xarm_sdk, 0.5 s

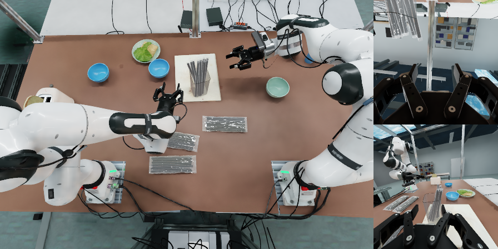R 568 -173 232, -21 96 -20, 98 19 -12, 70. L 408 126 280, 98 -15 -13, 15 99 -6, 70. Camera -54 28 1051, 31 3 -95, 0 -100 -3
right.set_servo_cartesian([568.3, -172.6, 232.4, -148.1, -76.7, 69.6])
right.set_gripper_position(673)
left.set_servo_cartesian([408.1, 125.7, 280.0, -155.5, 81.9, -164.1])
left.set_gripper_position(668)

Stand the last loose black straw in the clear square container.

right.set_servo_cartesian([565.5, -188.2, 244.9, -150.8, -76.4, 73.8])
left.set_servo_cartesian([396.9, 139.8, 285.1, -159.5, 81.8, -168.4])
left.set_gripper_position(672)
